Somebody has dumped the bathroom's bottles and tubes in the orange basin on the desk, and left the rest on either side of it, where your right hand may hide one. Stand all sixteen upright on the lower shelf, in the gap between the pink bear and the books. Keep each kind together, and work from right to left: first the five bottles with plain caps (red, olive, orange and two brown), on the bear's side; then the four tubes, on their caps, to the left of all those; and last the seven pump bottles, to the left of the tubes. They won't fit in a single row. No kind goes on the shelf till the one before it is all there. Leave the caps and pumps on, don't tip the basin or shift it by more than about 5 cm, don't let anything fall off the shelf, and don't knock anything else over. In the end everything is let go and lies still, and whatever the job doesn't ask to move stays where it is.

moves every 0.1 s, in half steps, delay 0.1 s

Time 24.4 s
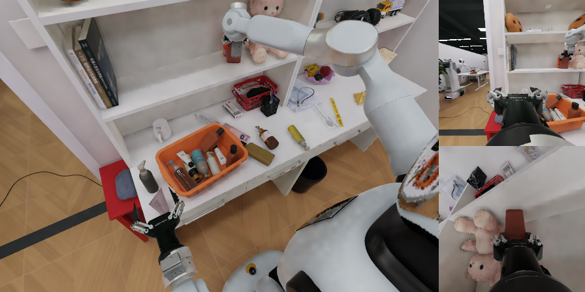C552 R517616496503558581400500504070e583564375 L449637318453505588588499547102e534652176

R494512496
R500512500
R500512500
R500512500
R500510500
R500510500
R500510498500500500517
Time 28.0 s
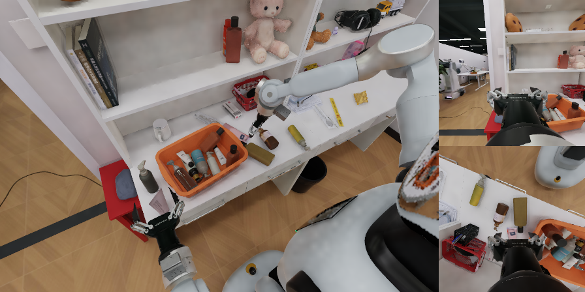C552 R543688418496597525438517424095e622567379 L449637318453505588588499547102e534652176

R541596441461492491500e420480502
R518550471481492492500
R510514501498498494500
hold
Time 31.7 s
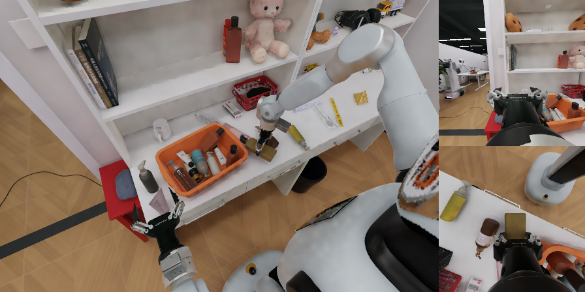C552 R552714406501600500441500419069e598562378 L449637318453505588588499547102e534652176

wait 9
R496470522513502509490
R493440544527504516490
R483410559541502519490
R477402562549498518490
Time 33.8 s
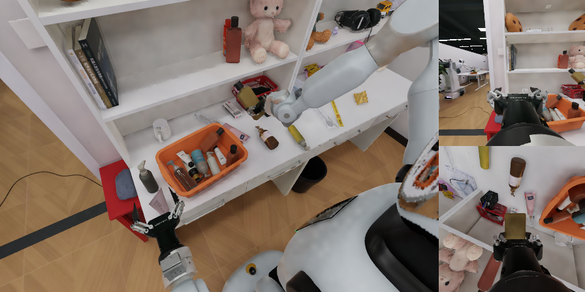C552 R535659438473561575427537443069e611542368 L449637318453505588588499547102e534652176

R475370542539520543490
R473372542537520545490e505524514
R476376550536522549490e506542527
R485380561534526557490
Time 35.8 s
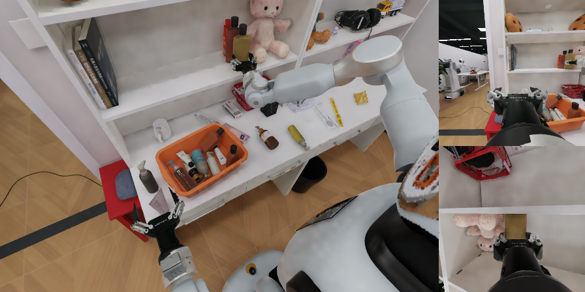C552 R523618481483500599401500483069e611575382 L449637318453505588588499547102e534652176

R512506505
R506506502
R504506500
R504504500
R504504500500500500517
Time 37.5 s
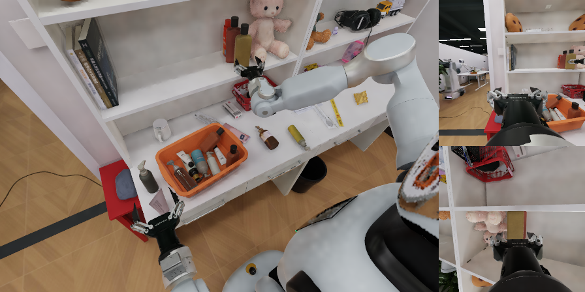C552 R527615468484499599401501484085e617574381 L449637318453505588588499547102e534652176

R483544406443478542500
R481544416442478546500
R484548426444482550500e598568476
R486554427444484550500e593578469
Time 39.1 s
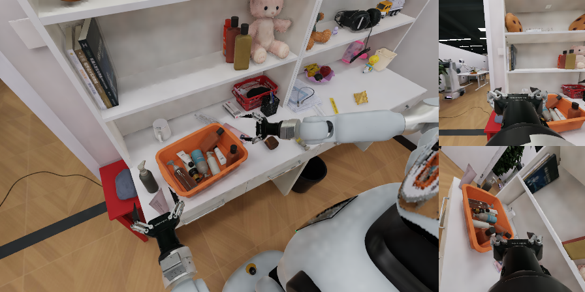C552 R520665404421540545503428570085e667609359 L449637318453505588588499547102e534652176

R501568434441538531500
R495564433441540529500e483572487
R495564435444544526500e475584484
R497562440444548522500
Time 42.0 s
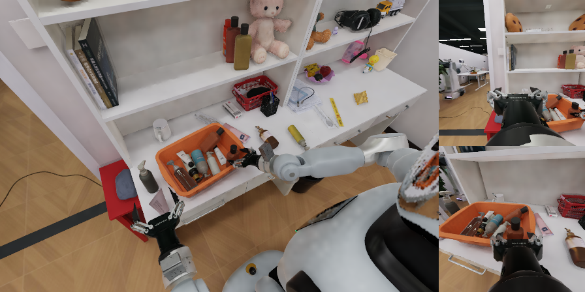C552 R514700393441556559571501570085e649642355 L449637318453505588588499547102e534652176

R491508507500500500460
R498506502500500500460
R502504500500500500460
R502502500500500498460
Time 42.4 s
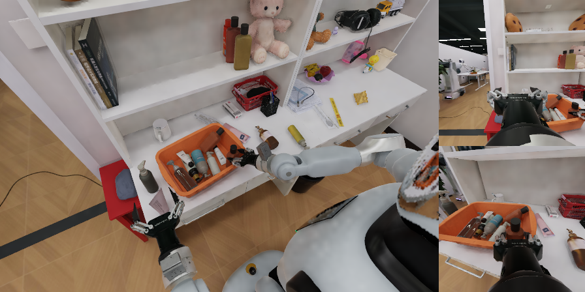C552 R512701394441555559571501570062e647643355 L449637318453505588588499547102e534652176

R502502500500500498460
R502504500500498498460
R502486500
R502470500e506500496
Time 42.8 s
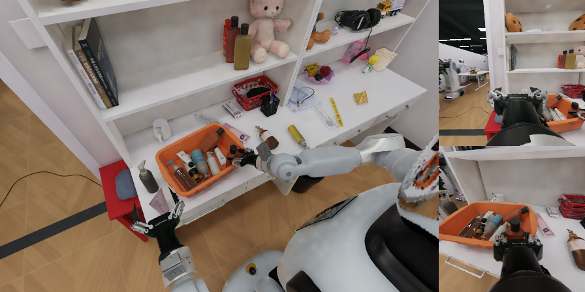C552 R512701394441556559571500571062e647643355 L449637318453505588588499547102e534652176

R504448504e508498497
R503436510
R503424508
R503414510
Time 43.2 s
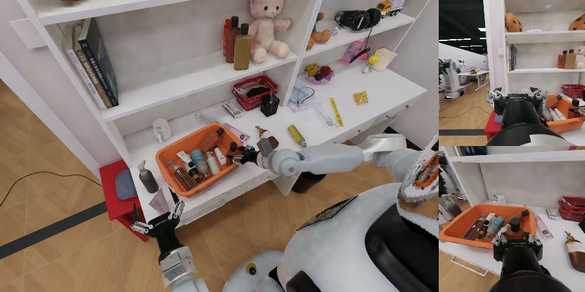C552 R512693393441557557570500571062e648643355 L449637318453505588588499547102e534652176

R501436512
R501468510
R507492509
R507494509
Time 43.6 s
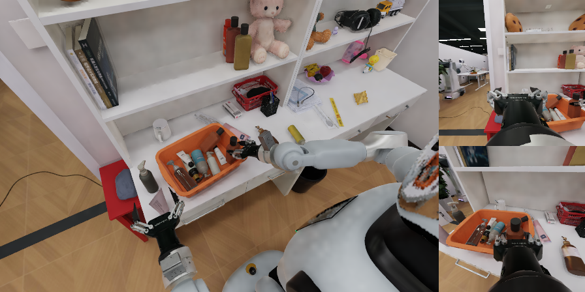C552 R512685393441556558570501571062e648641357 L449637318453505588588499547102e534652176

R507494509
R505494508
R504494506
R502494504
R502496504
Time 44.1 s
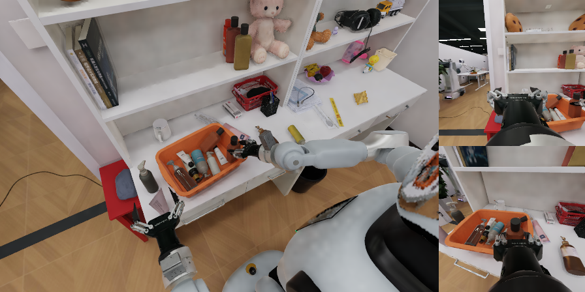C552 R513684394441556558570500571062e648641357 L449637318453505588588499547102e534652176

hold
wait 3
R482472519498506502490
R467444540494510504490
R444404554493512508490
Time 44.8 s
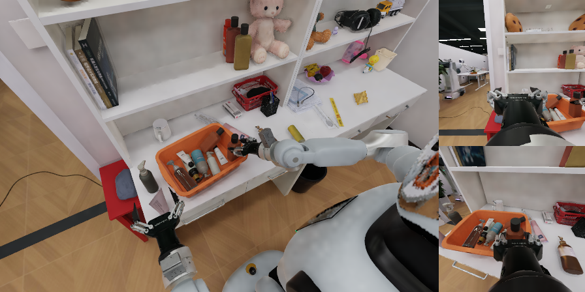C552 R512681397443557559573501569062e646640358 L449637318453505588588499547102e534652176

R439390559496514506490
R437376561498516506490e401474556
R441374558496516504490e397454562
R449368560498518502490
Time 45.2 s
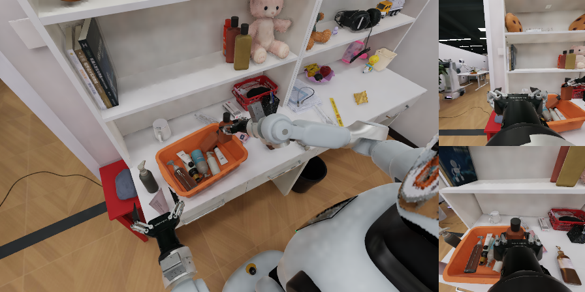C552 R503661409449559563580505560062e629638367 L449637318453505588588499547102e534652176

R453366559500522500490
R459366557500526500490
R462366555500528500490e432284575
R479364567506538496490e447200560
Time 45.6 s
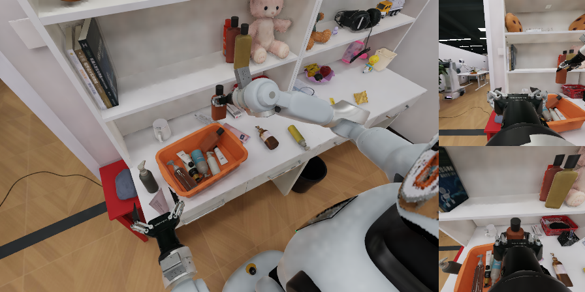C552 R496636420461561569589507545062e610620376 L449637318453505588588499547102e534652176

R501358586513548491490
R514374605515564491490
R512396607515570493490e364282423
R512446629513544493490
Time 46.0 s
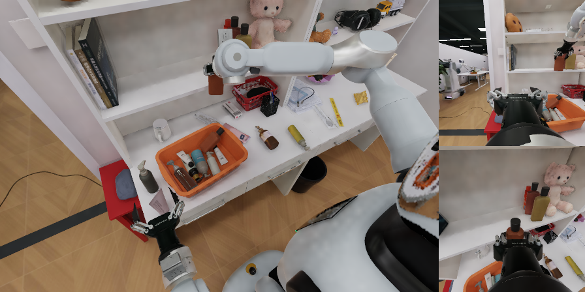C552 R497614436491560579600503509062e596571380 L449637318453505588588499547102e534652176

R508472649510516497490
R517512646502506498490
R510518631
R502514606
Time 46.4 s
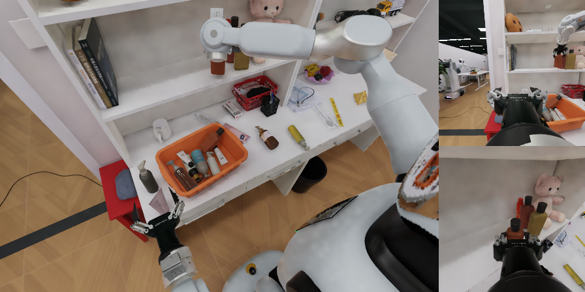C552 R499610464501556583600502497062e585562375 L449637318453505588588499547102e534652176

R503510591
R498512570
R500514556e460536495
R497516536e470534498
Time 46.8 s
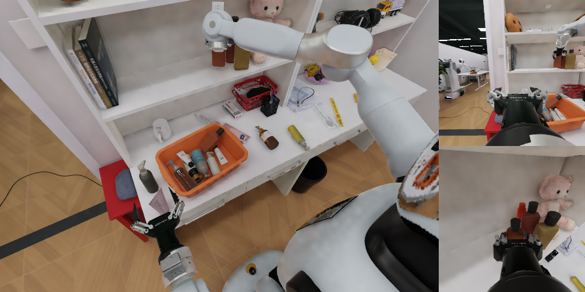C552 R500611482502556583600501497062e579568374 L449637318453505588588499547102e534652176

R492522519
R488520503
R488518497
R490514495
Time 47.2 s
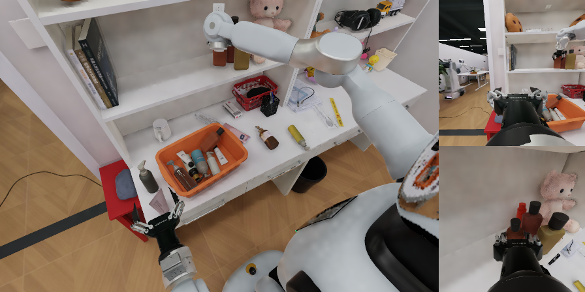C552 R501614486503556583600502496062e576572374 L449637318453505588588499547102e534652176

R491512493
R491508493
R492506495
R494506498
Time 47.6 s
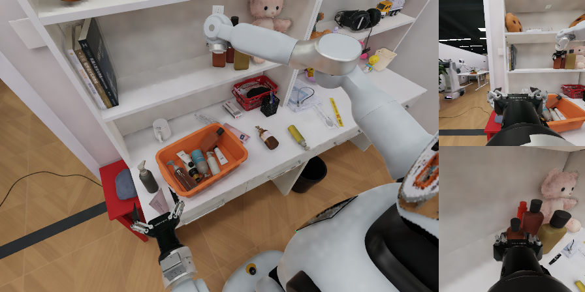C552 R500615486502556583600502496062e576573375 L449637318453505588588499547102e534652176

R494506496
R494506496
R494504496
R494504496
R496504498
R498504498
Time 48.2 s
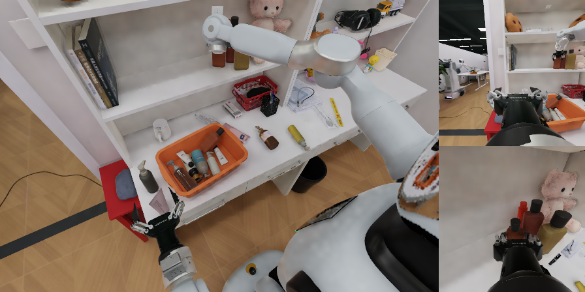C552 R500615486502555583600501496062e575573374 L449637318453505588588499547102e534652176

R498504498
R498504498
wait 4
R500502500498500500517
R500502500498500500517
R500502500500500500515
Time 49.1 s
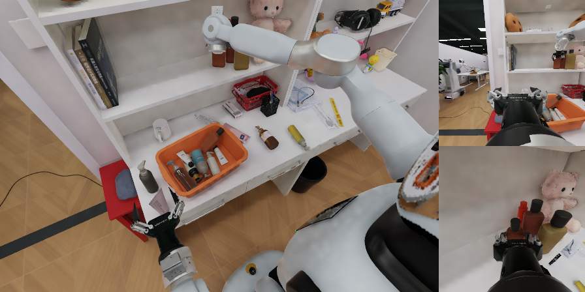C552 R499616485502556583600501497068e575573374 L449637318453505588588499547102e534652176

R504490504502500500505
R504490504
R506490506
R508494507
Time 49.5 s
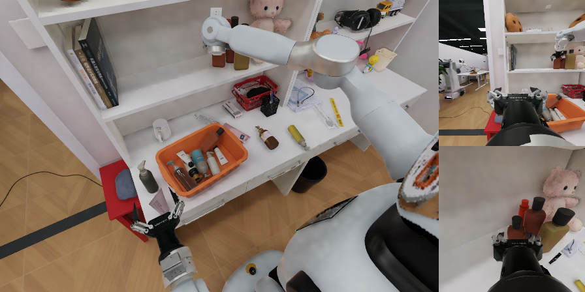C552 R499617485502556583600501497078e575573374 L449637318453505588588499547102e534652176

R504496476
R500496450
R496496421
R497496406
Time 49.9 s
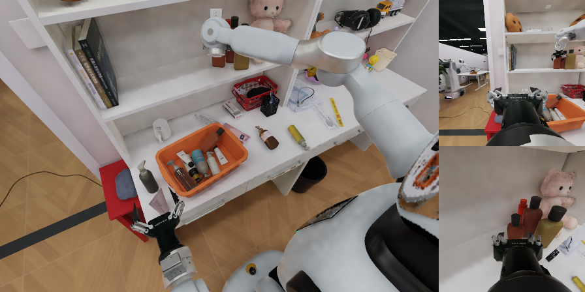C552 R499616478503556583600501496078e578571375 L449637318453505588588499547102e534652176

R495496383
R494496367
R489502363500492500512
R482508366500488502512
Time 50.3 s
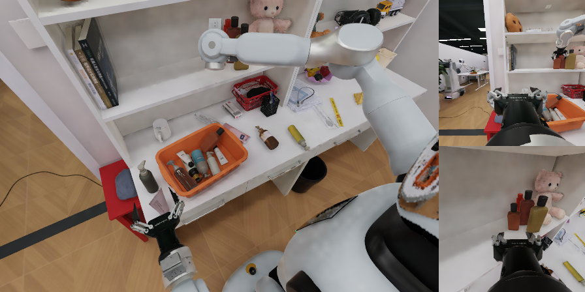C552 R499615458503556583600501495078e585567376 L449637318453505588588499547102e534652176

R476558398491486509508
R468600425483484515500
R480634450473498514500e505548514
R483638459469508516500e489556511
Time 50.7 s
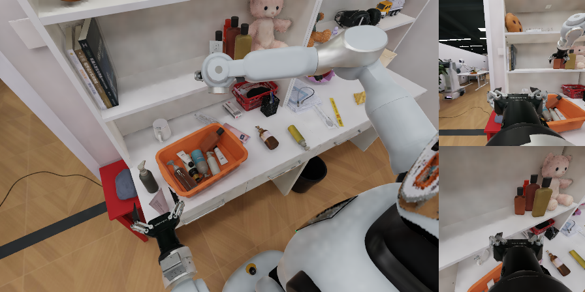C552 R492628435491562578599509504089e588570378 L449637318453505588588499547102e534652176

R482636475471518518500
R478644474466522519500
R479644480466528521500
R485642487466534523500
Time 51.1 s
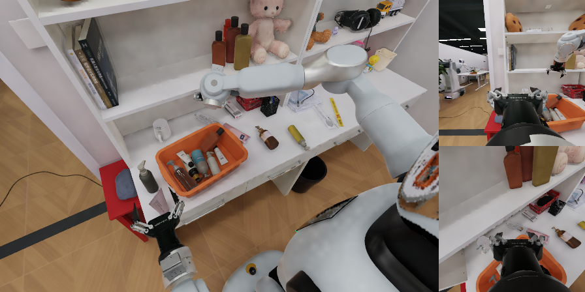C552 R488655430491576564597522488089e585584379 L449637318453505588588499547102e534652176

R491642481460544521500e473622490
R498638480456552521500e470628480
R505612468451558516500
R517582465449560508500
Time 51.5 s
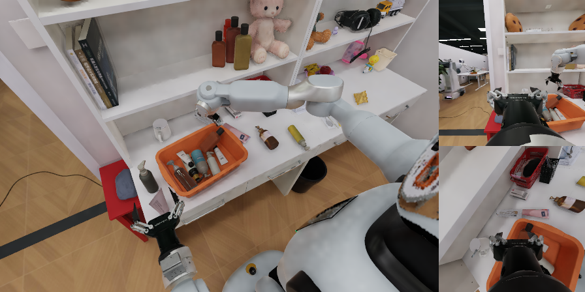C552 R487682426496590543583527451089e580603377 L449637318453505588588499547102e534652176

R515542467452556502500
R519528467454552498500e444528468
R509512483474530500500e466524477
R497510488490510503500
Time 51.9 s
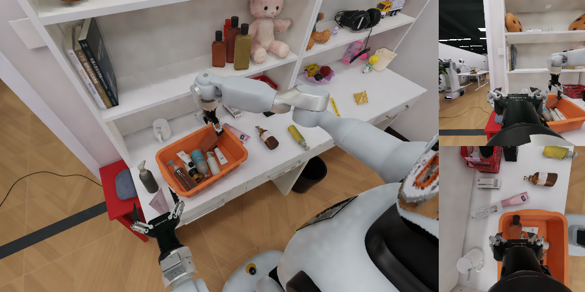C552 R491690419505599513558508419089e571609373 L449637318453505588588499547102e534652176

R497506492
R496502494
R498502496
hold
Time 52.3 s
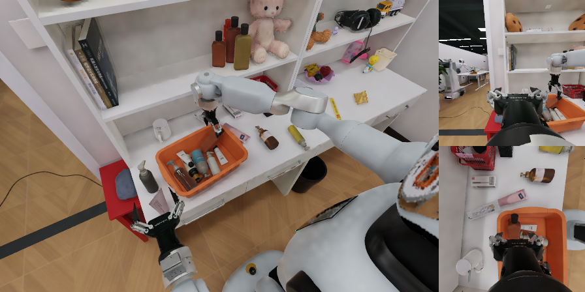C552 R491691418504599511556506418089e570611372 L449637318453505588588499547102e534652176

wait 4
R502520502506496498500
R504542504512494499500
R508554503510494499500
R513554509508496499500
R513546513e503534488
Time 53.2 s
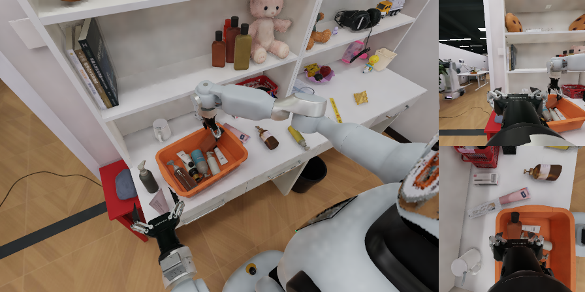C552 R490699418503598517560512421089e572616371 L449637318453505588588499547102e534652176

R511544511e495532486
R506538504
R498532502
R496526500
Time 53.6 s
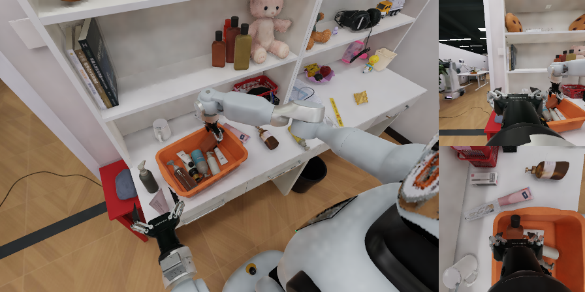C552 R492707421504598519560513421089e572621369 L449637318453505588588499547102e534652176

R498524500
R498514498498500500460
R496506498498500500460
R494500498500500500460
